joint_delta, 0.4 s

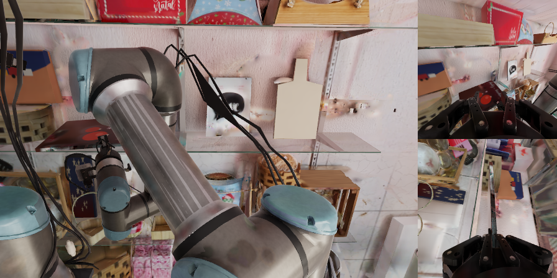R joints 129 -30 110 -263 -108 82, 499 242 58, 93 35 7, -10 8 99, 6. L joints 127 -114 134 -155 -147 221, 347 380 334, 81 -43 -39, -47 -88 -1, 58. Camera -342 -67 418, 93 -5 -38, -4 -100 2

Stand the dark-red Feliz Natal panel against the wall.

R491488548435514434494 L500500500500500500499
